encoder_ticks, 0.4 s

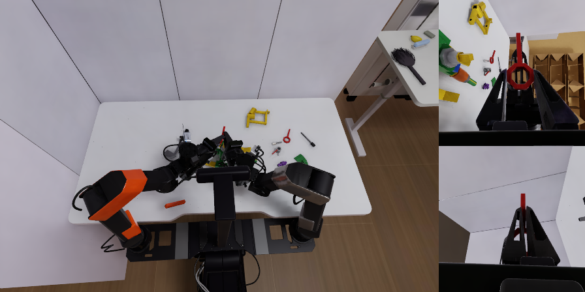R joints 61 104 -39 -69 -47 102, 313 -28 194, 97 24 -1, -7 25 -97, 5. L joints -57 94 -45 -40 14 -82, 284 -10 201, 71 -67 -22, 7 -24 97, 32. Camera -144 24 921, 49 -3 -87, -5 -100 1
2742,3232,1610,1260,1510,3209,5,1394,3112,1537,1598,2207,1114,32

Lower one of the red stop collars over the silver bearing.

2742,3232,1610,1259,1509,3209,16,1396,3110,1535,1603,2206,1114,0
